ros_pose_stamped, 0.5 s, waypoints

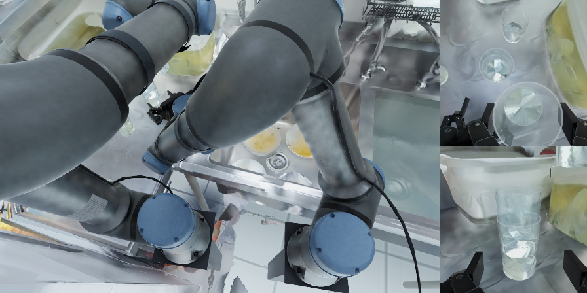R 456 374 84, 65 75 -14, 75 -66 0, 81. L 510 356 259, 23 28 -93, 91 -41 10, 67. Camera -105 7 764, 48 14 -86, 15 -99 -7
right_pose: {position: {x: 0.4557, y: 0.3736, z: 0.0840}, orientation: {x: -0.688, y: -0.312, z: -0.596, w: 0.272}}
right_gripper: {position: 0.0814}
left_pose: {position: {x: 0.5098, y: 0.3559, z: 0.2585}, orientation: {x: -0.821, y: -0.540, z: -0.175, w: 0.056}}
left_gripper: {position: 0.0674}

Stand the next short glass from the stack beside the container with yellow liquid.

right_pose: {position: {x: 0.4557, y: 0.3737, z: 0.0841}, orientation: {x: -0.688, y: -0.312, z: -0.596, w: 0.272}}
right_gripper: {position: 0.0818}
left_pose: {position: {x: 0.5684, y: 0.3444, z: 0.1465}, orientation: {x: -0.876, y: -0.447, z: -0.166, w: 0.066}}
left_gripper: {position: 0.0275}
